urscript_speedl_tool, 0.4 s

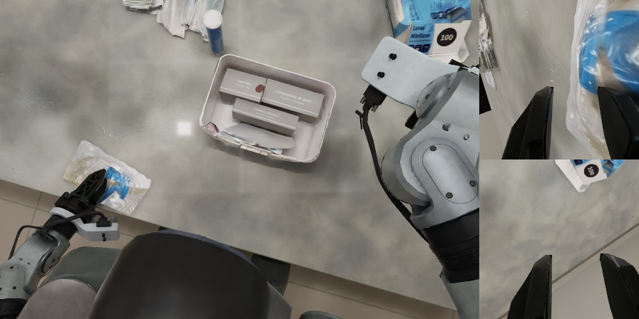R 248 406 114, 42 84 35, 42 -52 74, 30. L -267 665 10, 35 58 73, -25 81 -53, 29. Camera 695, 0 100 7, 100 0 0

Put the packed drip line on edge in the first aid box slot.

speedl(in_tool([0.000, 0.000, 0.000, 0.00, 0.00, 0.00]), a=5) # right
rq_move(162) # right
speedl(in_tool([0.013, 0.030, -0.038, 0.01, 0.00, 0.00]), a=5) # left
rq_move(161) # left
